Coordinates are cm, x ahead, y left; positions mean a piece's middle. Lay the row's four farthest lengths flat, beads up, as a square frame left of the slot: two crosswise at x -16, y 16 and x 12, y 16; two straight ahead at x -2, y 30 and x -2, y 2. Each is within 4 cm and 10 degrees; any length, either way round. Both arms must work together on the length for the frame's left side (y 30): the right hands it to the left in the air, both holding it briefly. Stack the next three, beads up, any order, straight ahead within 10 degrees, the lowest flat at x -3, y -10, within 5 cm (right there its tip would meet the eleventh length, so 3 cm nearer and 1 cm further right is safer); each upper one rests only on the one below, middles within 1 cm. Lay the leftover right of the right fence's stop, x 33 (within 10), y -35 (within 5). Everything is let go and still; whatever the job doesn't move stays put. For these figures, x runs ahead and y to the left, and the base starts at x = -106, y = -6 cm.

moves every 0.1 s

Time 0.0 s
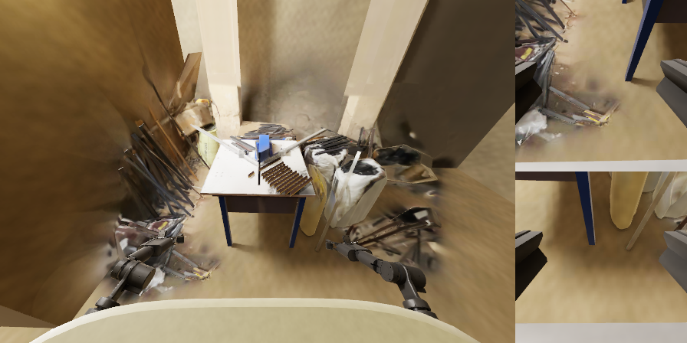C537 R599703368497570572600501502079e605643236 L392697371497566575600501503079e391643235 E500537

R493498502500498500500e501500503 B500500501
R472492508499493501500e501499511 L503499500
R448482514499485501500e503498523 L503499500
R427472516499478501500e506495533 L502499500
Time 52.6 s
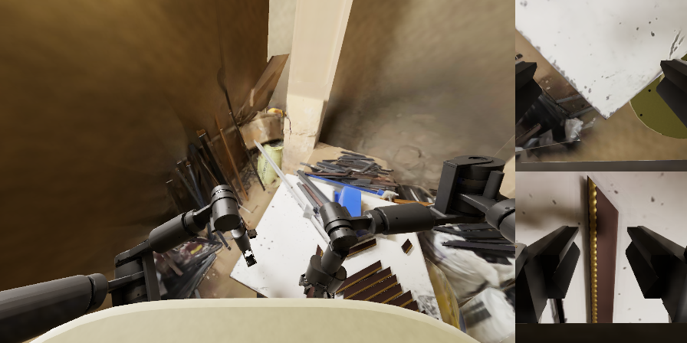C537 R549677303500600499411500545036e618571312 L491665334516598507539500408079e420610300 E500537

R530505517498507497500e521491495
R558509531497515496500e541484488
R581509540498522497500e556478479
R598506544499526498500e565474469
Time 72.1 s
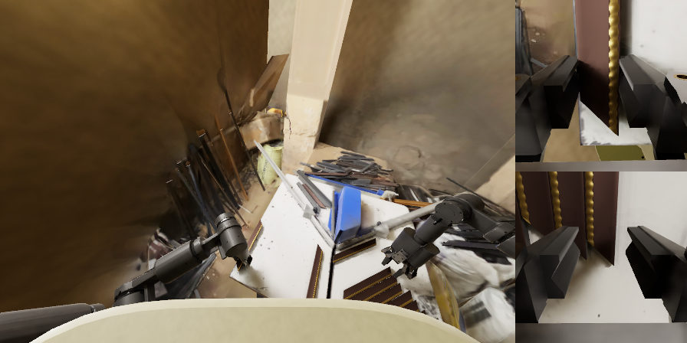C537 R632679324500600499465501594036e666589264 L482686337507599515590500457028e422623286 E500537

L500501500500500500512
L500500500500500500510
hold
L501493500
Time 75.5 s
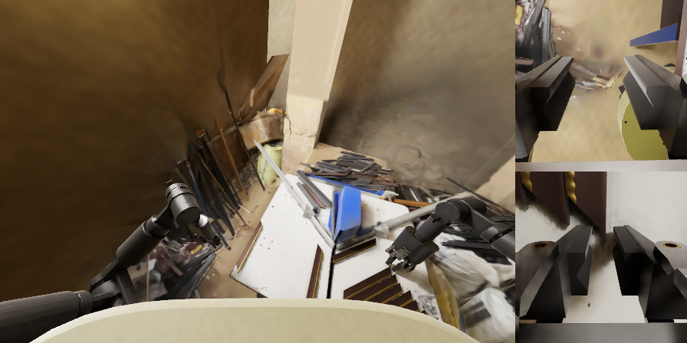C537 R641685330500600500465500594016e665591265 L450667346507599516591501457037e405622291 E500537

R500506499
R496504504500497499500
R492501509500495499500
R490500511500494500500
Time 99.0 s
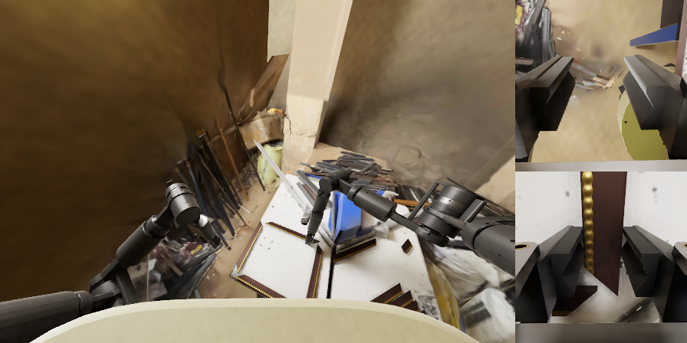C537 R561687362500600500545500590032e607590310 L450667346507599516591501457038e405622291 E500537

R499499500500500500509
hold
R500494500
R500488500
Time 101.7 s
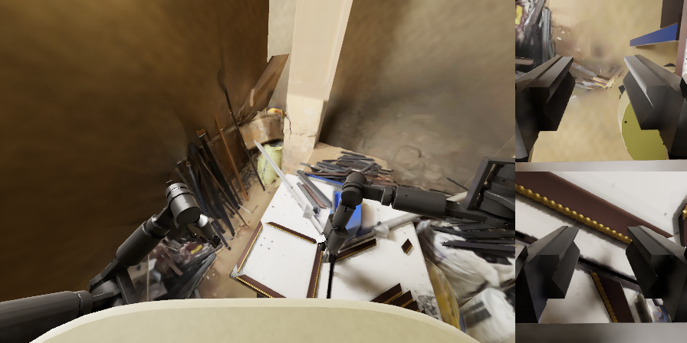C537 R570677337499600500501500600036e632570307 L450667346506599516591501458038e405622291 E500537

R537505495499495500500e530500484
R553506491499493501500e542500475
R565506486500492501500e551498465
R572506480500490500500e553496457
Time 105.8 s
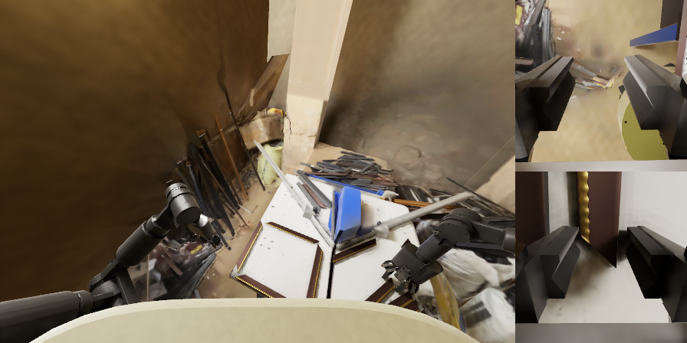C537 R630686314500600500454500589036e670567267 L450667346507599516590501457038e405622291 E500537

R488501494
R489501494
R490501495
R493501496
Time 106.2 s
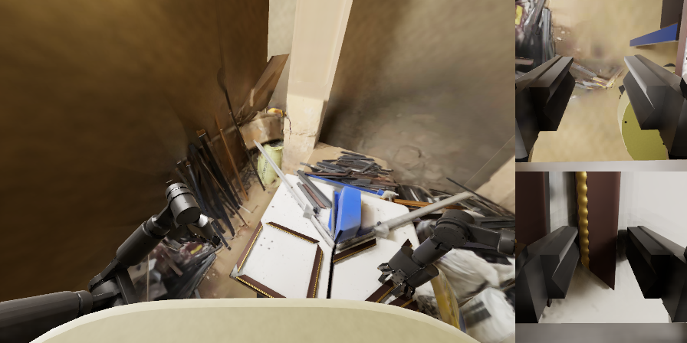C537 R625687312500600501453499589036e669567268 L450667346507599516590501457038e405622291 E500537

R497501498500499500483
R500500499500500500483
R500500500500500500486
R500500500500500499492
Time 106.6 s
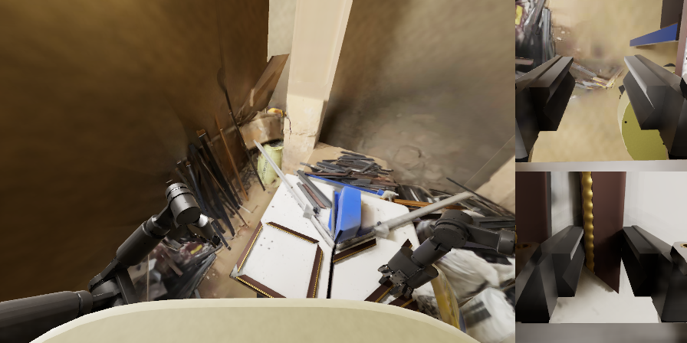C537 R625687312500600501453499588027e669567268 L450667346507599516590501457038e405622291 E500537

R500500500500500500492
R501500500500500500492
R500494500
R500488501
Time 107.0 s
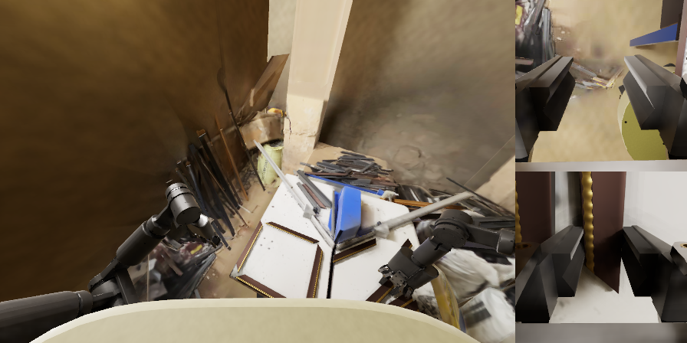C537 R625686311500600500453500588027e669567268 L450667346507599516590501457038e405622291 E500537

R500486501
R500486500
R501486500
R501486501
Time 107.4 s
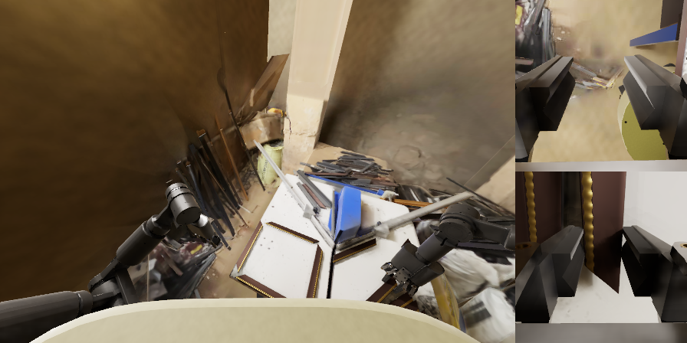C537 R625680311500600500453500588027e670565266 L450667346507599516591501457038e405622291 E500537

R500488501
R500494501
hold
hold
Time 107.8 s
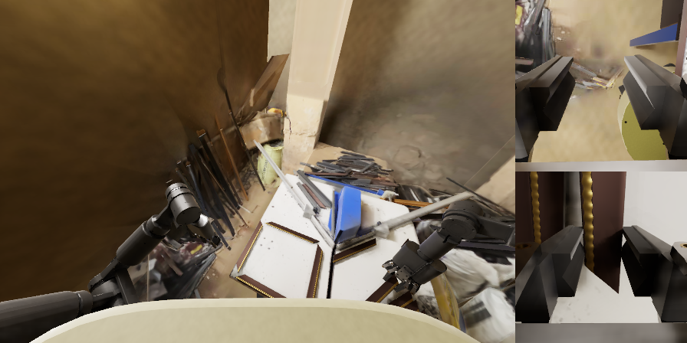C537 R625678311500600500453500588027e670564267 L450667346507599516591501457038e405622291 E500537

hold
R493500504500495500490e496504508
R473502515500482499490e486516527
R449504525499470499490e473530545
R432504525499466500490e462539550
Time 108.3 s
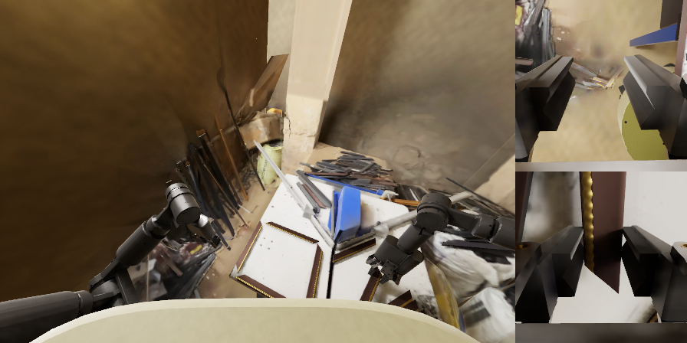C537 R610678319501600500428501569027e663571277 L450667346507599516591501457038e405622291 E500537

R431503518500470501490e461538541
R451501509500481502490e472527525
R479500503499493501490e488511510
R497501501
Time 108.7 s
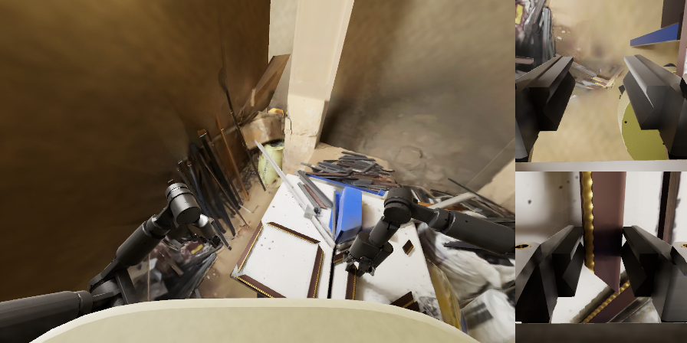C537 R594678322500600499413500550027e653581288 L450667346507599516591501458038e405622291 E500537

hold
hold
hold
R500506499
R500511499
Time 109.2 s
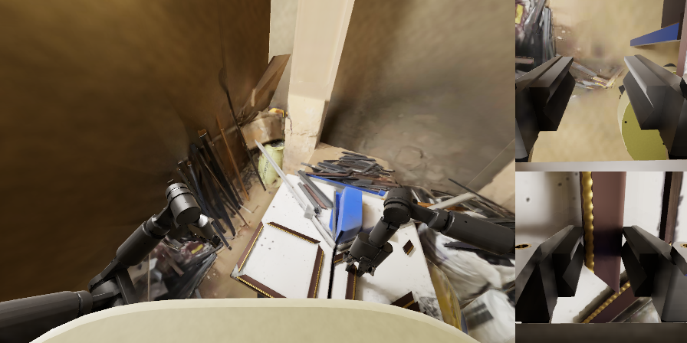C537 R594680323500600500414500551027e653581288 L450667346507599516590501457038e405622291 E500537

R500512500
R500511500
R500511499
R500509499
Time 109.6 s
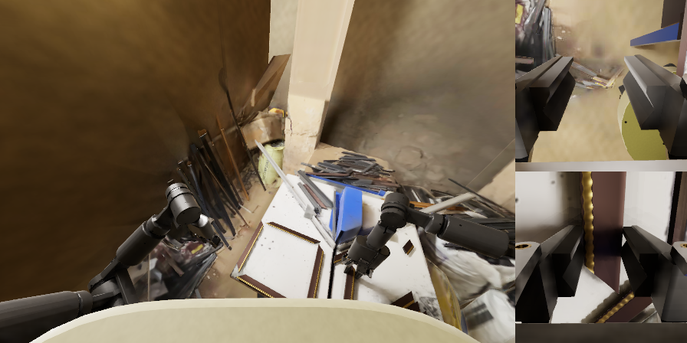C537 R594684323500600500414500551027e653583287 L450667346507599516590501457038e405622291 E500537

R500507500
R500506500
R500503500501500500514
R500500500501500500511
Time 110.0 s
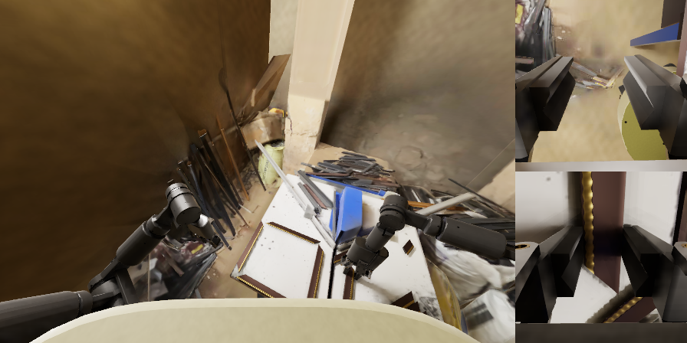C537 R594686323500600500414500550032e652584287 L450667346507599516590501457038e405622291 E500537

R501500500500500500509
R500500500
R500494500
R500488500
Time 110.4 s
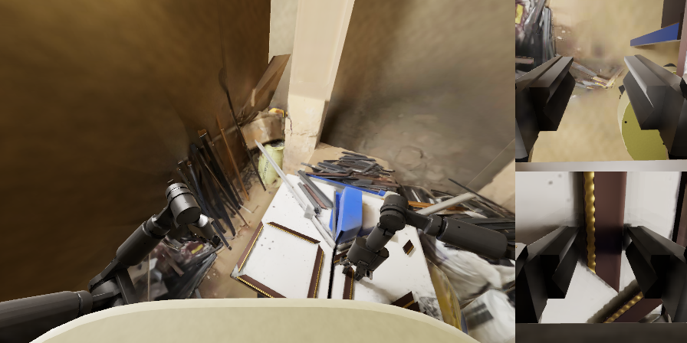C537 R594685322500600500413500550036e653584287 L450667346507599516590501457038e405622291 E500537

R500486500
R500485500
R500488501
R500495500
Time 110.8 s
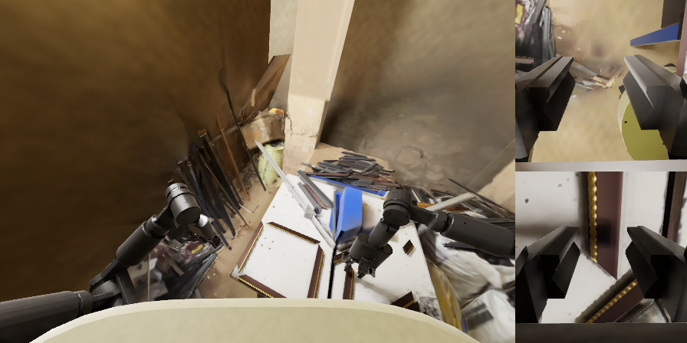C537 R594680322500600500413500550036e653581287 L450667346507599516590501457038e405622291 E500537

hold
hold
hold
R511500498500504499500e506494495
R539501491500514498500e523480480
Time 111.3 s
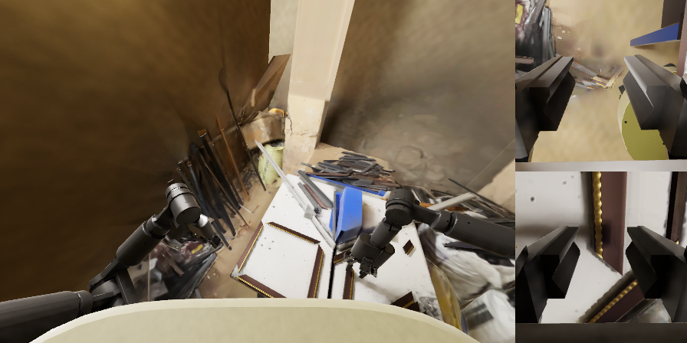C537 R598680322501600500417500555036e656578284 L450667346507599516591501458038e405622291 E500537

R568500479501525498500e538465460
R580498466501533499500e543457443
R574497458500536501500e537459435
R555497458500532502500e526468440
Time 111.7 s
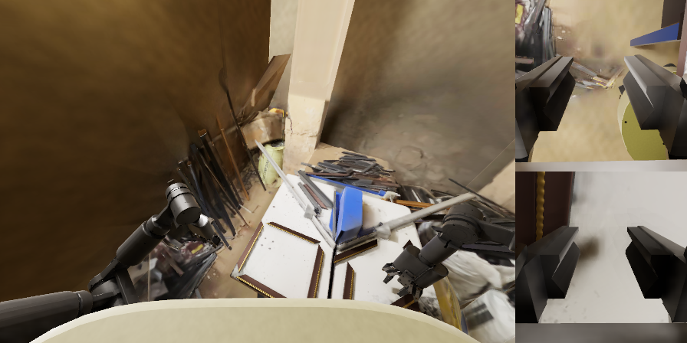C537 R628679307501600500452501588036e671564264 L451667346507599516590501457038e405622292 E500537

R532498471500522502500e514481459
R512499489500509501500e505493483
R502499498
hold
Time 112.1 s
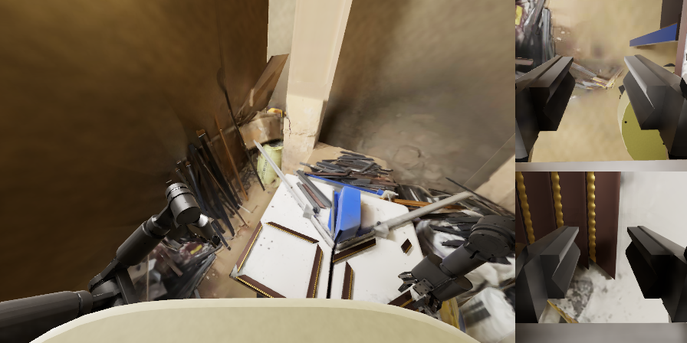C537 R634679301500600499464501593036e674559255 L450667346507599516591501457038e405622291 E500537

hold
hold
hold
R505502503500500500482
R510504506500500500482
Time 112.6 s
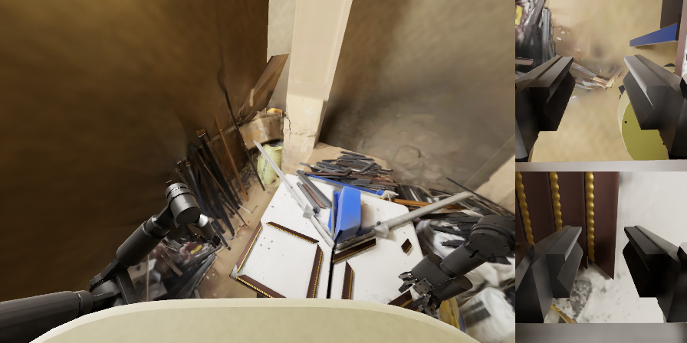C537 R635679302500600499464501593023e674560255 L450667346507599516590501457038e405622291 E500537

R511505507500500500487
R511505507
R511504507
R507503505
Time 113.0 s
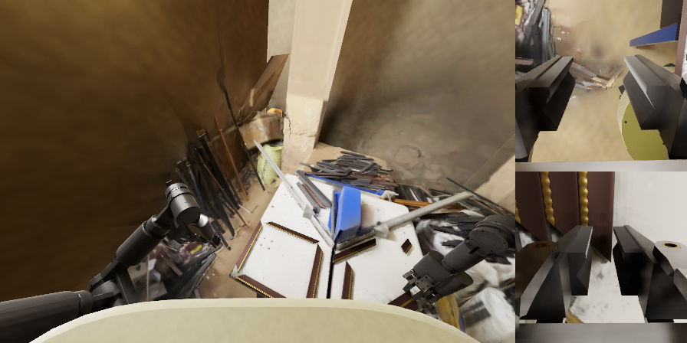C537 R640681305500600499464501593016e674560255 L450667346507599516590501457038e405622291 E500537

R507503505
R510504506
R511505507
R511505507
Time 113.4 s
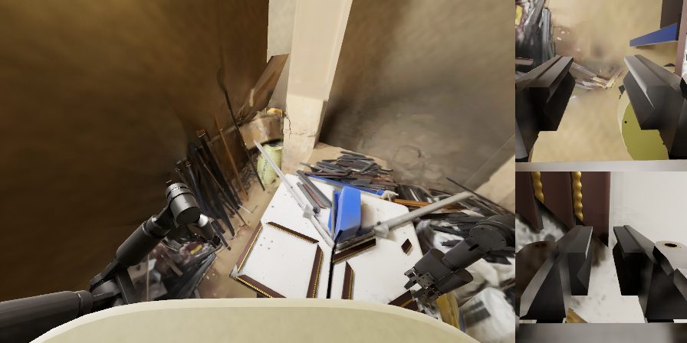C537 R644683307500600499464501593016e674560255 L450667346507599516590501457038e405622291 E500537

R511504507
R507503504
R503504501
R501506500
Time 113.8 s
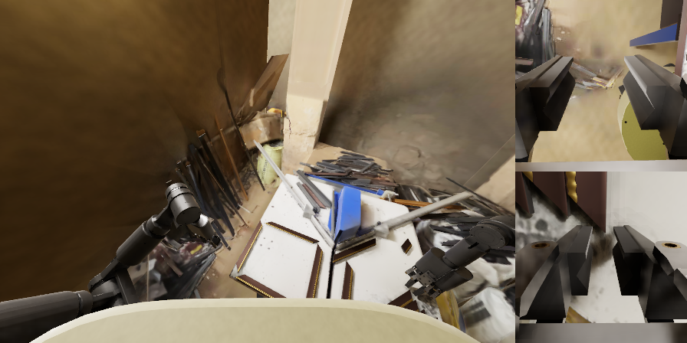C537 R646684309500600500464500593016e674561256 L450667346507599516590501457038e405622291 E500537

R500507500
R500507500
R496503504501498500500
R492500509501495500500
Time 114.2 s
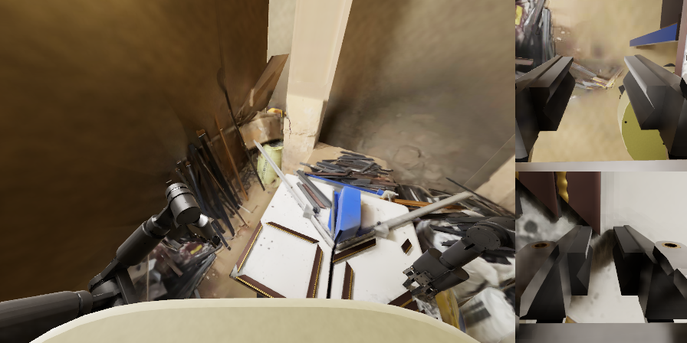C537 R645686310500600500462500593016e673562258 L450667346507599516590501457038e405622291 E500537

R491500510500494500500
R491500510500494500500
R491499511500494500500
R491499510500495500500
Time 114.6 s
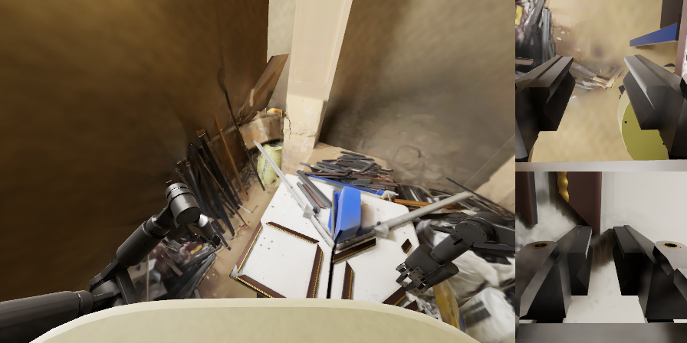C537 R641686314500600500454500589016e672563262 L450667346507599516590501457038e405622291 E500537

R493500500500497500513
R496501491500499500513
R497501488500500500520
R497500488500500500513
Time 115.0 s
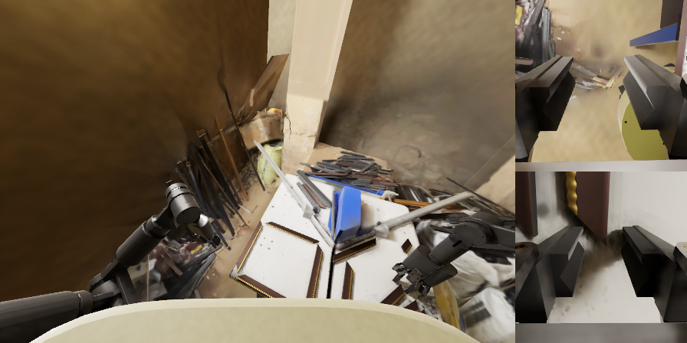C537 R639686312500600501452499588032e672563262 L450667346507599516590501457038e405622291 E500537

R493500491500500500509
R490501493
R488502493
R488502493
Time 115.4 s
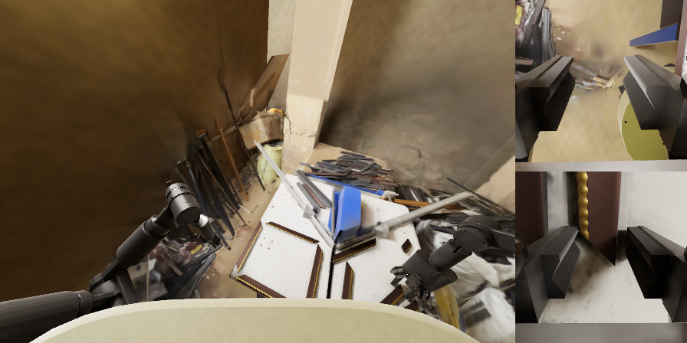C537 R635687309500600501453499588036e672563261 L450667346507599516590501457038e405622291 E500537

R489501494
R490501495
R490501495
R493501496
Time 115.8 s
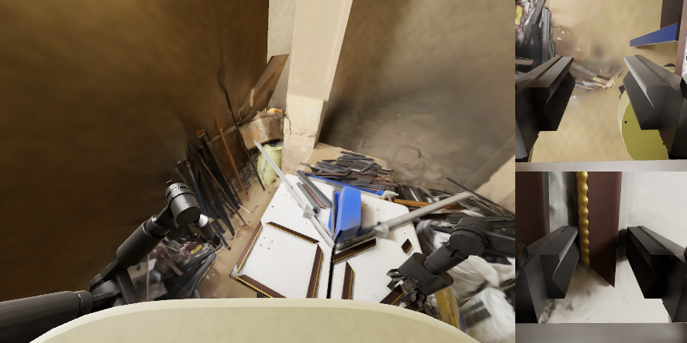C537 R631687307500600501453499588036e672563262 L450667346507599516590501457038e405622291 E500537

R497500498500500500483
R499500499500500500483
R500500500500500500486
R500500500500500500491
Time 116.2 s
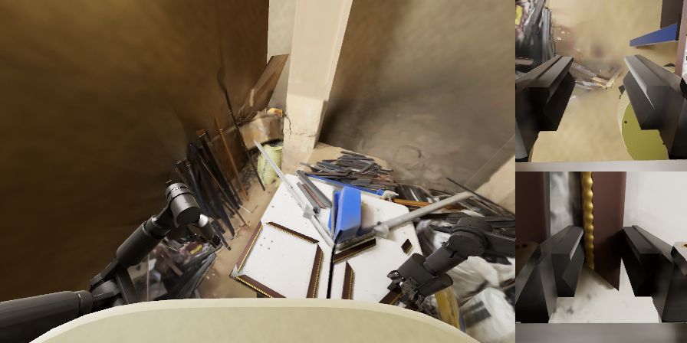C537 R630687306500600501453499588028e672563262 L450667346507599516590501457038e405622291 E500537

R500500500500500500491
R500500500500500500491
R500494500
R500488500
R500486501
R500486501
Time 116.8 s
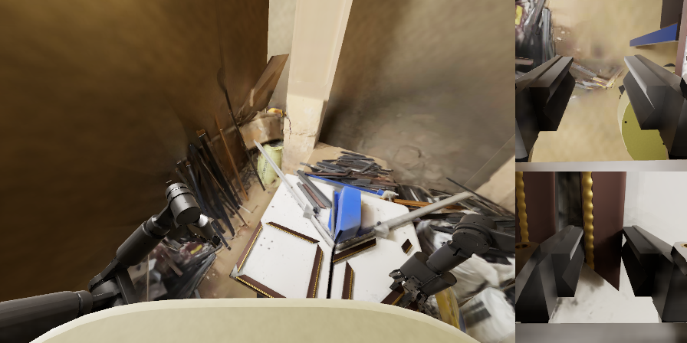C537 R630683306500600500453500588028e672562261 L450667346507599516590501457038e405622291 E500537

R500486501
R500486501
R500491501
R500497500
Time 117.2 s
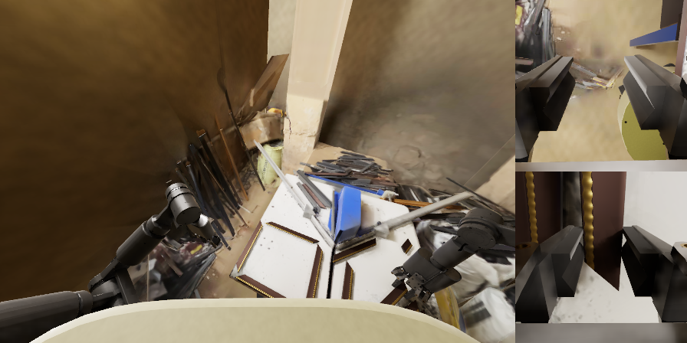C537 R630678306500600500453500588028e673561260 L450667346507599516590501457038e405622291 E500537

hold
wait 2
R494500505499496500490e497503509
R479501519499486499490e489511528
R456502532500476498490e478522548
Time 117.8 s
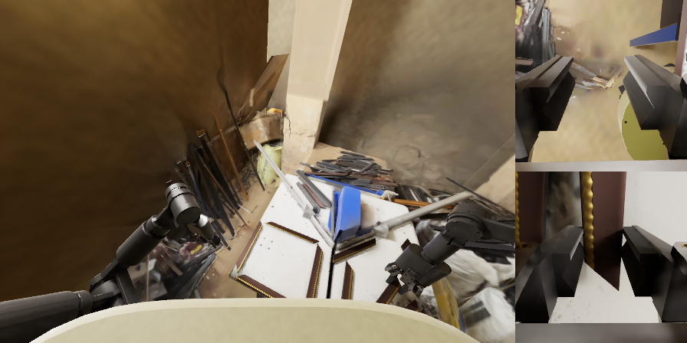C537 R624678312501600500441501581028e669564267 L450667346507599516590501457038e405622291 E500537

R437503536500471499490e467530557
R429503531500472501490e461533554
R431501522500476502490e462530543
R454500511500485501490e473520526
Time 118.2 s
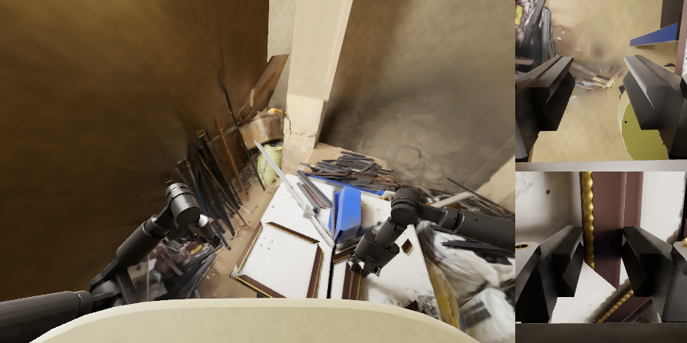C537 R597679323500600500415500552028e656575287 L450667346506599516591501458038e405622291 E500537

R481500503499495500490e488509511
R497501500
hold
hold
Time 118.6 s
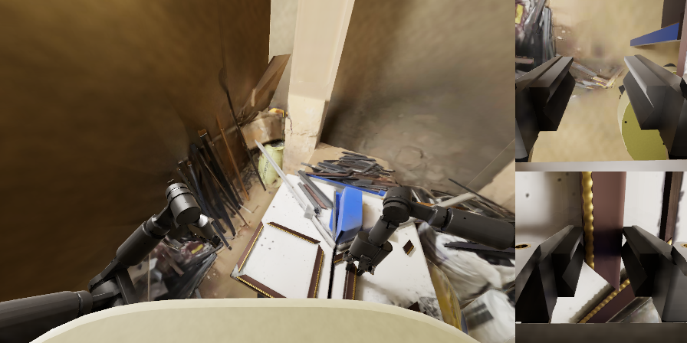C537 R595679323500600499414501551028e653577289 L450667346507599516590501457038e405622291 E500537

hold
R500504500501499501490
R500509500
R501510499
R501508499
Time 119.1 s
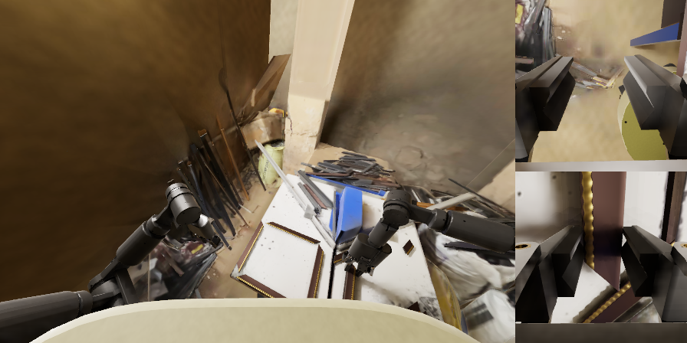C537 R594682324499600500413499550028e653579288 L450667346507599516590501457038e405622291 E500537

R501506500
R500506500
R500503500500500500514
R500501500500500500511
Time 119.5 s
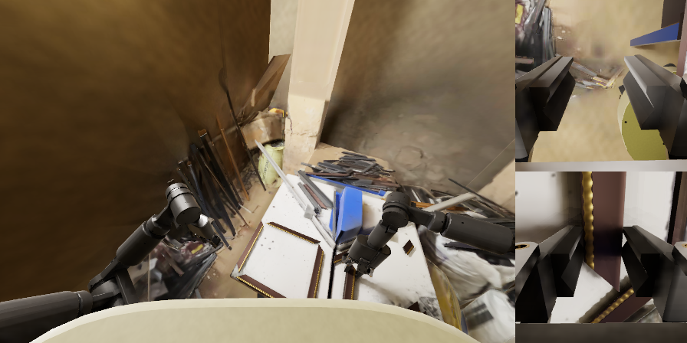C537 R595684324499600500413499550032e653579288 L450667346507599516590501457038e405622291 E500537

R500500500500500500509
hold
R499494500
R499488500
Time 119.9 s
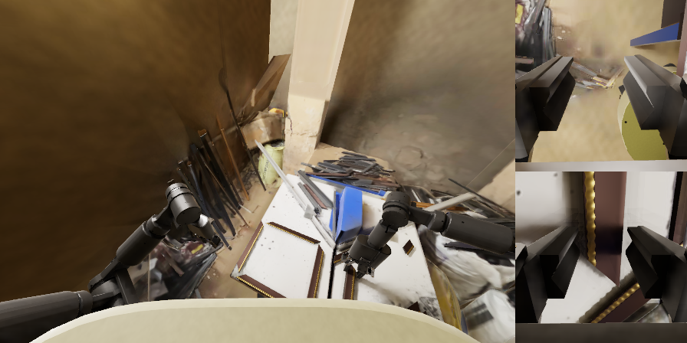C537 R595683323500600500413500550036e653579288 L450667346507599516590501457038e405622291 E500537

R500486500
R500486500
R500488500
R500495500
